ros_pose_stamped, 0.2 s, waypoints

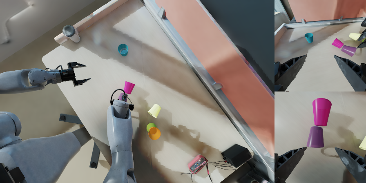R 424 14 106, 7 10 -99, 64 -77 -3, 82. L 352 302 184, 78 -20 -60, -26 -97 0, 83. Camera 506 -28 997, 5 6 -100, 82 -57 0
right_pose: {position: {x: 0.4244, y: 0.0135, z: 0.1065}, orientation: {x: -0.938, y: -0.341, z: -0.050, w: 0.034}}
right_gripper: {position: 0.0821}
left_pose: {position: {x: 0.3523, y: 0.3017, z: 0.1843}, orientation: {x: 0.886, y: -0.116, z: 0.446, w: 0.056}}
left_gripper: {position: 0.0826}

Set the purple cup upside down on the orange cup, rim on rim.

right_pose: {position: {x: 0.4286, y: 0.0301, z: 0.1011}, orientation: {x: -0.938, y: -0.342, z: -0.049, w: 0.030}}
right_gripper: {position: 0.0826}
